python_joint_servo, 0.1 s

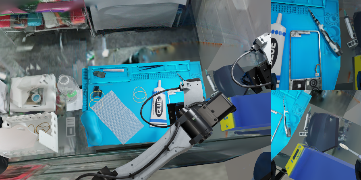R joints -28 113 120 -82 -19 -49, 397 -395 227, 37 18 -91, 41 -91 -1, 97. L joints -59 139 135 -59 -24 -55, 348 -206 130, 55 -15 -82, -2 -99 16, 98. Camera 109 -1 956, 35 -4 -93, -12 -99 0
right.servo_j([-0.485, 1.972, 2.103, -1.437, -0.334, -0.864])
right.gripper.move(0.097)
left.servo_j([-1.035, 2.426, 2.350, -1.033, -0.417, -0.966])
left.gripper.move(0.098)

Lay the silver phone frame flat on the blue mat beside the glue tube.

right.gripper.move(0.098)
left.servo_j([-1.036, 2.433, 2.367, -1.040, -0.418, -0.959])
